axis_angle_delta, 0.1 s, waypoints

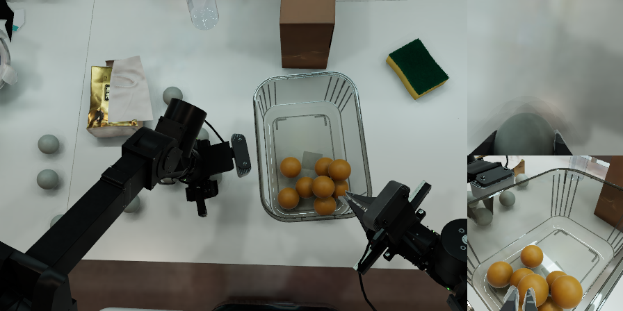R 268 -113 135, 60 71 -36, 77 -64 2, 6. L 327 127 29, 5 -26 -96, -98 -20 1, 33. Camera 150 9 845, 25 9 -96, 3 -100 -8

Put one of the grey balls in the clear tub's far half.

right position: -0.6 -0.4 -2.0; rotation: -0.49 0.85 -0.21 5.0; gripper: 0.6
left position: 0.0 -1.0 4.0; rotation: -0.57 -0.07 0.82 0.5; gripper: 2.3
